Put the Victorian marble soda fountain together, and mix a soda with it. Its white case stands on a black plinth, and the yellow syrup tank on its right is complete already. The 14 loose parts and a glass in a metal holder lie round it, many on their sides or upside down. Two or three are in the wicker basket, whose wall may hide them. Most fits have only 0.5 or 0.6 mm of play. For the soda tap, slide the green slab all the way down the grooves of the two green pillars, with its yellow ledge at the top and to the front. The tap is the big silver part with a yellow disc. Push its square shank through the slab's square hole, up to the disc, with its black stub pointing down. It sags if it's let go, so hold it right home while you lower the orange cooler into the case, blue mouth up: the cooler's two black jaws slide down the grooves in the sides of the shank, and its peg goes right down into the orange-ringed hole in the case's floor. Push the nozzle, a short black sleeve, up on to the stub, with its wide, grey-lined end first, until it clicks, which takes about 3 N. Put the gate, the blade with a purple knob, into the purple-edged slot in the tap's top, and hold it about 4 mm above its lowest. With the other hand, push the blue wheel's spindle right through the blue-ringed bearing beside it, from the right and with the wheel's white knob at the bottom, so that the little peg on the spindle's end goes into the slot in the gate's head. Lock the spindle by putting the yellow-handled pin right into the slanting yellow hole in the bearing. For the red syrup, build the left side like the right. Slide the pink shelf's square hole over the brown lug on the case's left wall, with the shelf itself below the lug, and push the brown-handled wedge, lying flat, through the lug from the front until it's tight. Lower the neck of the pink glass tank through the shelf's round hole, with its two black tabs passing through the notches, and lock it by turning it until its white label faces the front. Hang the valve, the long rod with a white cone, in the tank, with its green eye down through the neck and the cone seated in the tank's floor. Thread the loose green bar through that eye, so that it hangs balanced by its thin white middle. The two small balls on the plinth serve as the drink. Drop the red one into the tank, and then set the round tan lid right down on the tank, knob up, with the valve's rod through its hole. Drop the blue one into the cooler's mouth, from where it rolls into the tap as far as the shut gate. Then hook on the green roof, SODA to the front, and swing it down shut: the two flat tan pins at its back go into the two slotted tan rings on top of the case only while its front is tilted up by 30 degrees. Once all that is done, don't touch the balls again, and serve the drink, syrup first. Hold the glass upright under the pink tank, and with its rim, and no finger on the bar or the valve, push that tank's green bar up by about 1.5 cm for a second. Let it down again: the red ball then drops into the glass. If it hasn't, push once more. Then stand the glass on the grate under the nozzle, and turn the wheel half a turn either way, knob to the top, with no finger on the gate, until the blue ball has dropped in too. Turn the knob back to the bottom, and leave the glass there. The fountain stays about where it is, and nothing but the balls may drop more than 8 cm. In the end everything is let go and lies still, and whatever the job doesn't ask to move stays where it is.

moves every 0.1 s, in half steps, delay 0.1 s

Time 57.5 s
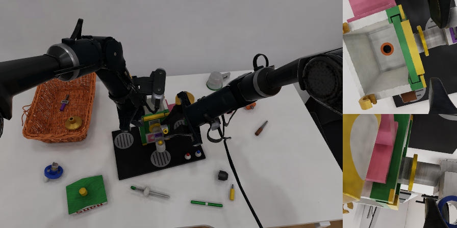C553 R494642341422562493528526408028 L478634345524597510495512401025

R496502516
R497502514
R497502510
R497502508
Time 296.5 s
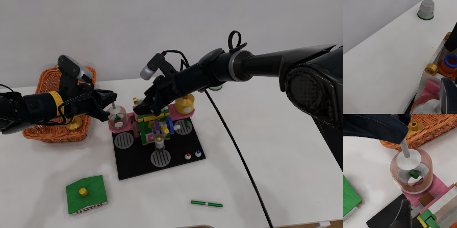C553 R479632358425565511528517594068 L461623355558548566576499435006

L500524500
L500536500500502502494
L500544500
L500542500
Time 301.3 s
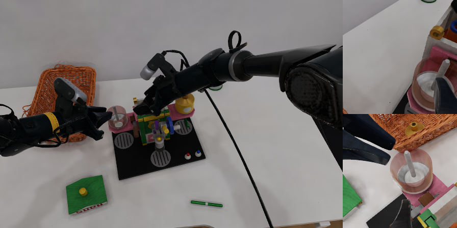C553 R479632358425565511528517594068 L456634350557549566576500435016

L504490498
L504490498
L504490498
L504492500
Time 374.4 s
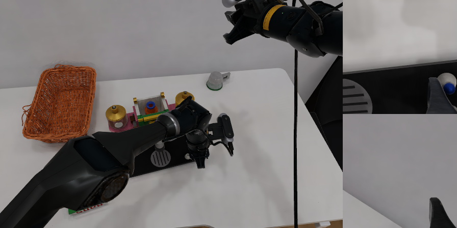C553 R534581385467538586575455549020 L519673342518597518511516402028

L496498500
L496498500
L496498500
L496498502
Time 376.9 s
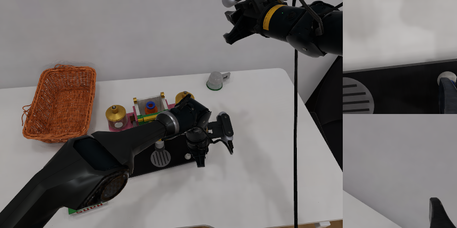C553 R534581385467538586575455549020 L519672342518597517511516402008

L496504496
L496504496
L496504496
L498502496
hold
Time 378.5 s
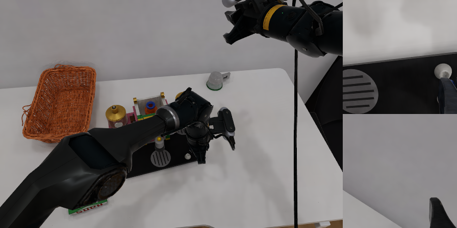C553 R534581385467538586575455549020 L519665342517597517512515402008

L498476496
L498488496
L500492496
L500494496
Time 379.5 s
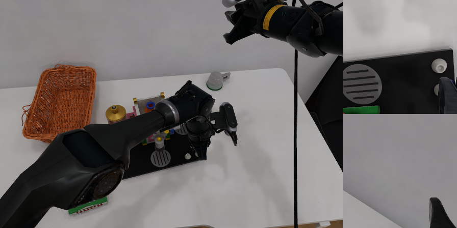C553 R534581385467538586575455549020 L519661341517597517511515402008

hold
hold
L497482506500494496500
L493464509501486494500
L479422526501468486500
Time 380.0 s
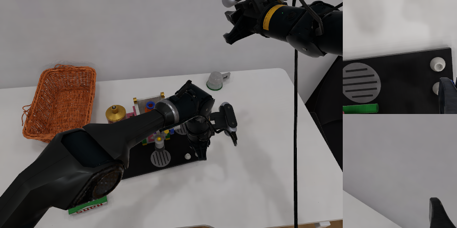C553 R534581385467538586575455549020 L518660341516597516512515402008

L470388541504450480500
L449374563507434473500
L434374578509426469500
L407402583507418471500
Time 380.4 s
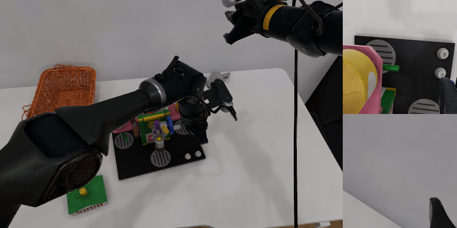C553 R534581385467538586575455549020 L514643346520595523538514409008

L389426583503414472500
L370458569494414477500
L361480558490416483500
L387494539489432487500
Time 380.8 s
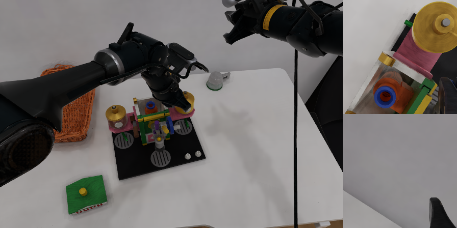C553 R534581385467538586575455549020 L496631357519593533577507437008

L417500524491450491500
L458500514496472496500
L483500510500488496500
L493498507
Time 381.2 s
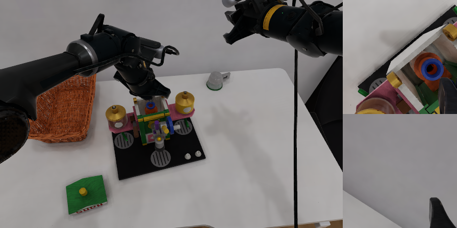C553 R534581385467538586575455549020 L483630360513594532591501459008

L495498508
L495498510
L495498510
L497498508
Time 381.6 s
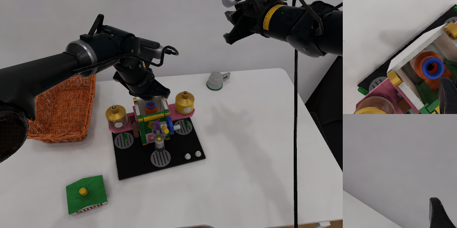C553 R534581385467538586575455549020 L483631360513594533592501460008

L497498506
hold
hold
hold
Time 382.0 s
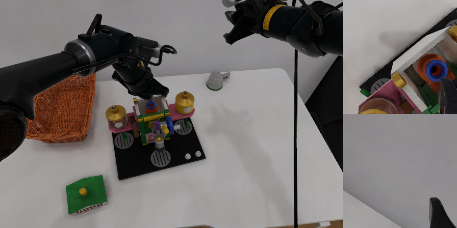C553 R534581385467538586575455549020 L482630361513593533592501460008

hold
L504504500
L504508500
L504518502
L504528502
L504532502
L502536500
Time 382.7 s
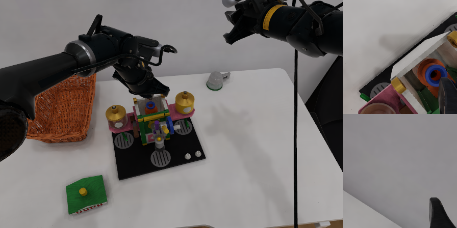C553 R534581385467538586575455549020 L483631362514593535592501460009

L500536498
L500532500
L500532500
L500530498
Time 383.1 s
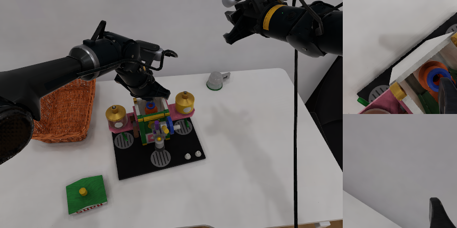C553 R534581385467538586575455549020 L483634362514593535592501460009

L500530498
L500524496
L500520496
L498518496
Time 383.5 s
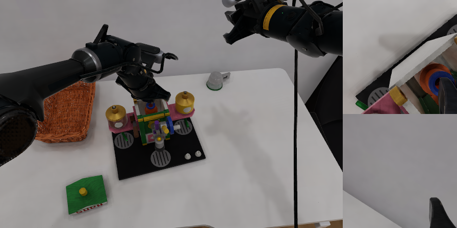C553 R534581385467538586575455549020 L484636363514593535592501460009

L498516496
L498516496
L498516496
L498514496
L500508496
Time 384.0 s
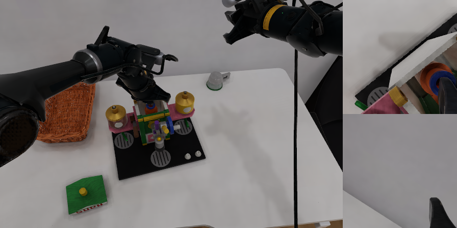C553 R534581385467538586575455549020 L483638362514593534592501460009

hold
hold
hold
L500500500500500500514
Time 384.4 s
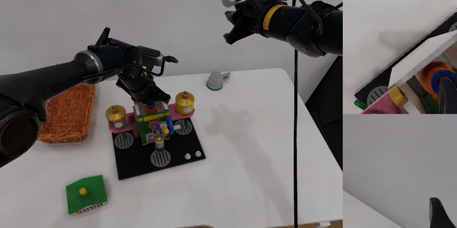C553 R534581385467538586575455549020 L483638362514593534592501460009

L500500500500500500511
L500500500500500500505
hold
hold
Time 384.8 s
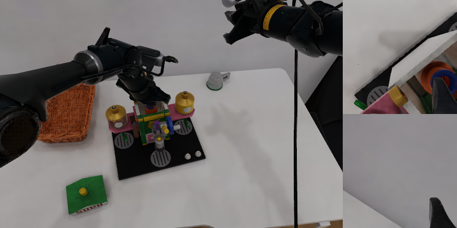C553 R534581385467538586575455549020 L483638362514593534592501460020

hold
L500492498
L500486496
L501468492
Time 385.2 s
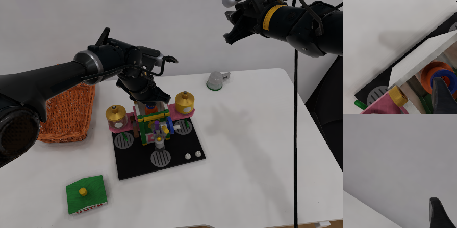C553 R534581385467538586575455549020 L483638362514593534592501460020

L499452490
L499448490
L499454490
L501468492
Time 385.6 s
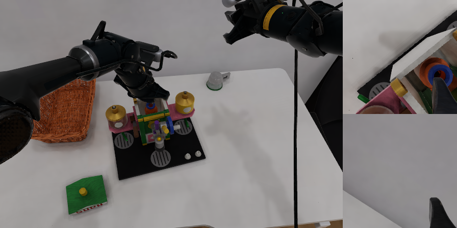C553 R534581385467538586575455549020 L483634361513593534592501460020

L504476496
L504482496
L504482498
L506482499
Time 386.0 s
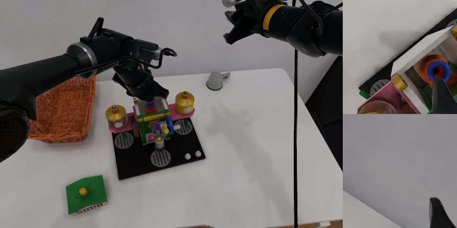C553 R534581385467538586575455549020 L482632361513593533592501460020

L506482499
L504484498
L504490500
L502494500
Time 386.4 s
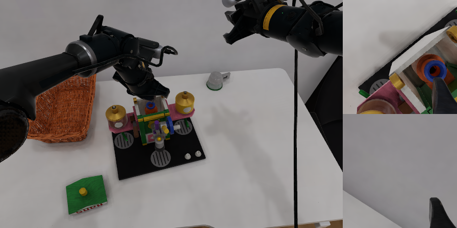C553 R534581385467538586575455549020 L483631361513593533592501460020

hold
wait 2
L482494500502500502500
L464486500506500503500
L418472496515500508500
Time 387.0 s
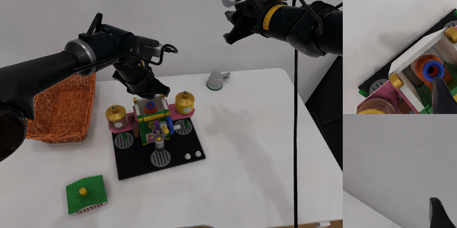C553 R534581385467538586575455549020 L483629360514593534592501460020

L382466494525502511500
L354468489533504513500
L347474482535506516500
L350490469534510518504
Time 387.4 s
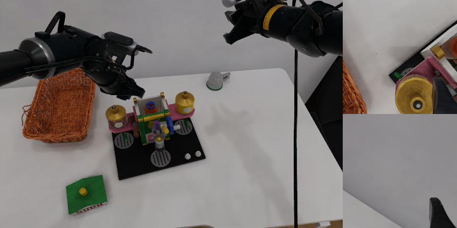C553 R534581385467538586575455549020 L465623357509589544592510461020

L356504457534514520500
L367526444532518519506
L376540435530522517500
L400562421525528515505
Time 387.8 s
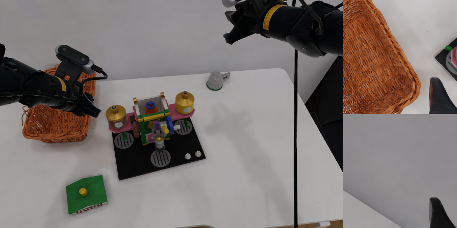C553 R534581385467538586575455549020 L441624348504581558587526458025

L416576413519530510500
L448590404512532501500
L472598397509534495500
L502604388502530482500
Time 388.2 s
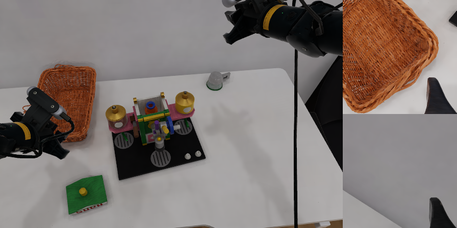C553 R534581385467538586575455549020 L427637333510576564579533448029

L520606379495526473500
L543594378490518459500
L557580375489512451500
L556552401491506455500
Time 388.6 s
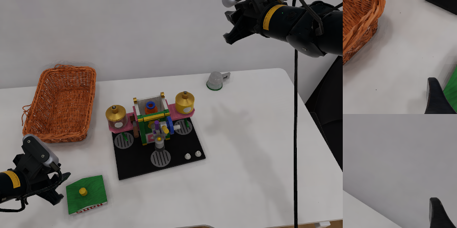C553 R534581385467538586575455549020 L430654314530575559576518438029

L548526428494502463500
L528510459498500478500
L516502478499500488500
L510500485501500494500
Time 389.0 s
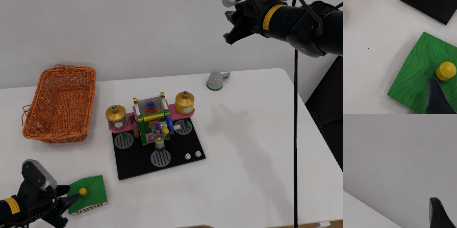C553 R534581385467538586575455549020 L436659305543570556578503437029

L507500487
L505500486
L505500486
L505500488
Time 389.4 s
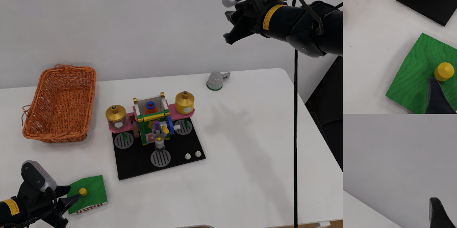C553 R534581385467538586575455549020 L436659304544570557578502437029

L505500492
L502500496
hold
hold
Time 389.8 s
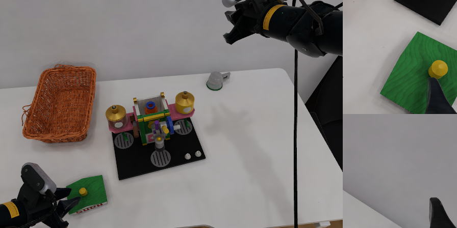C553 R534581385467538586575455549020 L437659303545569556578501437029

hold
L504506502
L505510507
L511518515500500500505
L512524523500500500505
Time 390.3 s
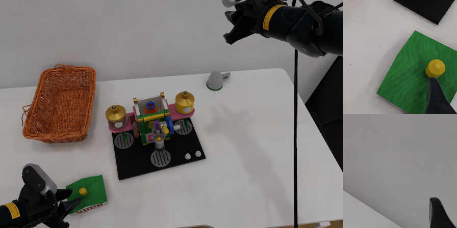C553 R534581385467538586575455549020 L438660302546570555577500437030

L509524529
L504516524
L504512522
L504512522
